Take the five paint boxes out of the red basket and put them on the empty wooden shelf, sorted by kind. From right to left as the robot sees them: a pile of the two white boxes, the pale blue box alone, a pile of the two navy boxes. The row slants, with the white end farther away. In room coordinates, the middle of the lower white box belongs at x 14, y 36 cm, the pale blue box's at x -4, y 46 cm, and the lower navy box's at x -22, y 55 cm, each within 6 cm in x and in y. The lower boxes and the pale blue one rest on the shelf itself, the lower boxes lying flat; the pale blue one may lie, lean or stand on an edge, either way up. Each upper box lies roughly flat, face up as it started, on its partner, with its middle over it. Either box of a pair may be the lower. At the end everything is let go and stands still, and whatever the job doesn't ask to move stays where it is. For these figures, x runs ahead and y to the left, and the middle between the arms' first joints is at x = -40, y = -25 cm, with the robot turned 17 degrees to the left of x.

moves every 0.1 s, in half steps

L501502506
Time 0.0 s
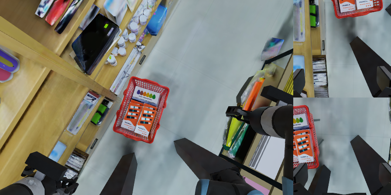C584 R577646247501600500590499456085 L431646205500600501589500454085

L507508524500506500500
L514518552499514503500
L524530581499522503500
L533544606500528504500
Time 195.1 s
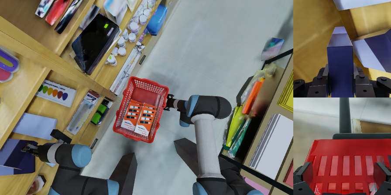C584 R531867282439577519469499405073 L370687213407536498532581451021

L422542460558470520490
L429536453553474520490
L437528451548478519490
L449522451542482517490
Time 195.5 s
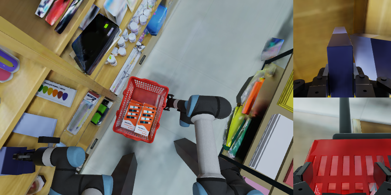C584 R531867282439577519469499405073 L358693205404526493526595486021

L460516458534486515490
L471512466525490511490
L483508478513494506490
L491504489505496501490
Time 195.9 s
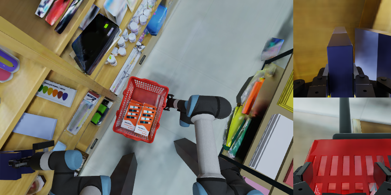C584 R531867282439577519469499405073 L353695199403521491521598501021

L496502498
hold
hold
hold
R504496500 L497508499
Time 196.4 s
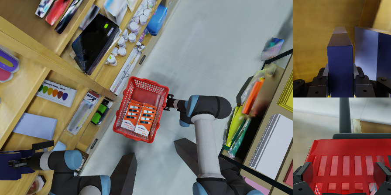C584 R531867282439577519469499405073 L353695199403521490521598501021

R508496498 L496516500
R512494497 L495522499
R515496498 L495522499
R518494499 L495522499
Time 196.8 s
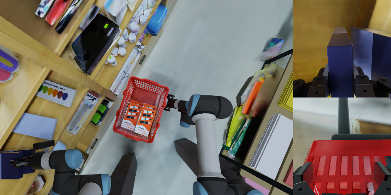C584 R533866281439577519470499405073 L352698199403521490521598502021

R518494499 L495522499
R517492502 L496516500
R516490500 L497512499
R514488501 L498508501
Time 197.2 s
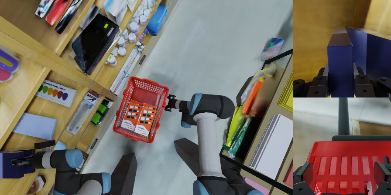C584 R535865281439577519470499405073 L351701199403521490521598502021

R516488500 L500510500
R515490503 L496508500500498493518
R517490502 L493508500502498483518
R514490501 L488508500503500473531
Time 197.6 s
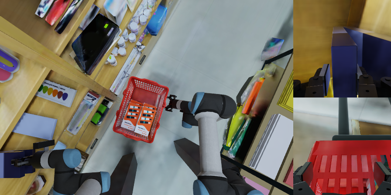C584 R536863280439577519470499405073 L350703198404527490527596502033

R516488500 L491510501503500468524
R514488501 L498512501504500470516
R517488502 L508512502505500472500
R516490500 L515510503504500479500
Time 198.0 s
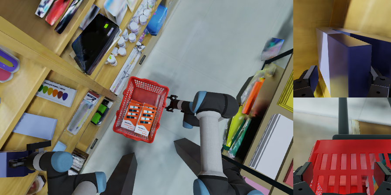C584 R538861280439577519470499405073 L351705198411544490544590504055

R516490500 L518506503503500485500
R514490501 L518502503501500495500
R514488501 L519500505
R516488500502502499505 L521498504
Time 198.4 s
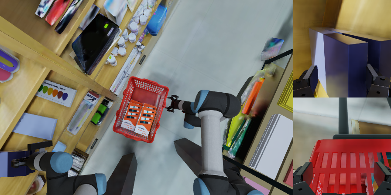C584 R540860279439577519470499405073 L354706199413548491548588505055

R516490500502502499505 L521498504
R517490502502502499505 L522498501
R514490501 L520498502
R516488500 L524496502
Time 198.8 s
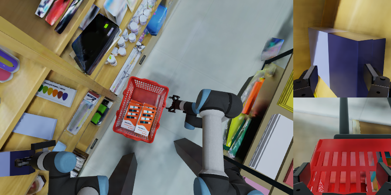C584 R541858279439577520469500405079 L357705199413548491547588505055

R516490500 L527496503
R516488500 L528492496
R514490501 L525488491
R516488500 L521484488499500498509
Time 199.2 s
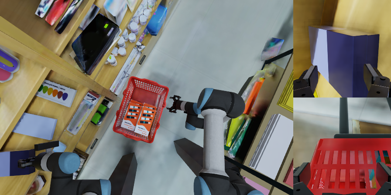C584 R543856278439577520469500405079 L362703198413548491547588505055

R516490500 L522482490499500498509
R516490500 L522482490500500500513
R514490501 L523484487
R512492500 L514490492
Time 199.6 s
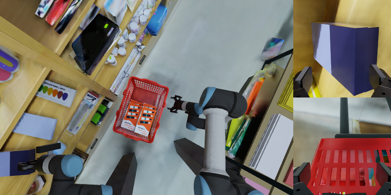C584 R545854278439577520469500405079 L365700197413548491547588505068

R512492500499500498505 L514492492
R512494500499500498505 L512492493
R512494500499500498505 L517490493
R512494500 L512490493499500498508
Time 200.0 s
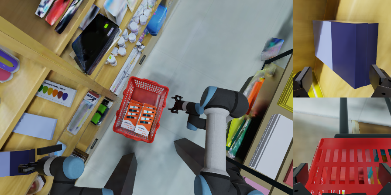C584 R546853277439577519470500405084 L367699195413548491547588505068

R512494500 L512490493499500498508
R512494500 L512492493502500499508
R512496500 L511492496
R510496501 L510494494500500500505
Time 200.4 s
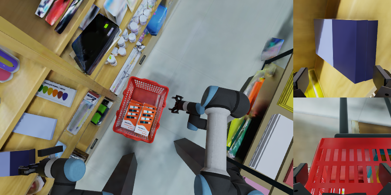C584 R547852277439577519470500405084 L369697194413548491548588505076

R508498502 L509494495
R505500501 L510494497
R505500501 L508494498
R505500501 L508494498
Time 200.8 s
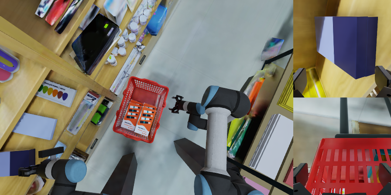C584 R547852277439577519470500405084 L371696193413548490548588504081

R504500500 L506496499
L506496499
L504498500
L506496499
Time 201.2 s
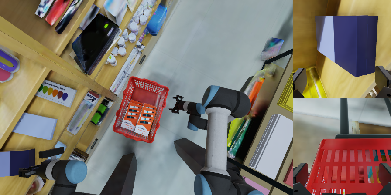C584 R547852277439577519469500405084 L371695193413548490548588504081

L506498499
L506496499
L504498500
L506496499
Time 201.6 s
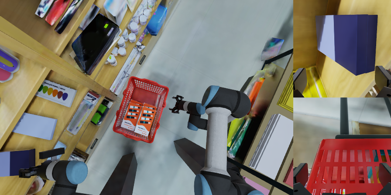C584 R547852277439577519469500405084 L372695193413548490548588504081

L506496499
L506496499
L504498500
L504498500
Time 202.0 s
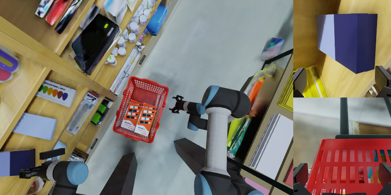C584 R547852277439577519469500405084 L373694192413548490548588504081

L504498500
L504498500
hold
hold
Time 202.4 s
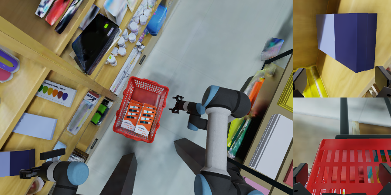C584 R547852277439577519469500405084 L373694192413548490548588504081

hold
hold
hold
hold
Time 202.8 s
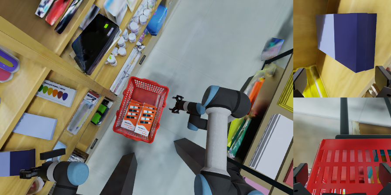C584 R547852277439577519469500405084 L373694192413548491548588504081

hold
hold
hold
hold
